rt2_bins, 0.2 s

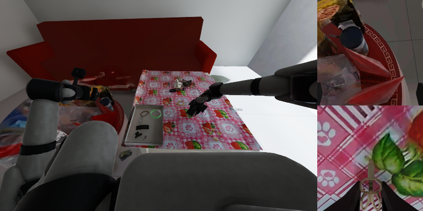R 496 -201 13, 0 1 -100, 71 71 1, 19. L 478 440 221, 75 11 -65, -2 -98 -19, 89. Base. Camera 64 58 544, 70 0 -72, -1 -100 0

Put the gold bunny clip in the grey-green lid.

0 122 130 135 129 131 129 219 128 128 128 128 128 128 3 128 128 128
